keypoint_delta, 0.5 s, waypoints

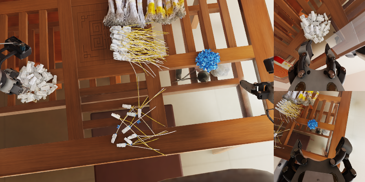R 355 822 304, -31 58 75, 93 1 38, 121. L -353 861 280, 12 98 17, 83 -1 -55, 40. Camera 979, 0 96 29, 100 0 0

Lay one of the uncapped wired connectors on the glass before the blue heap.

R500500500504500502496500498 L495485490504500500497500504
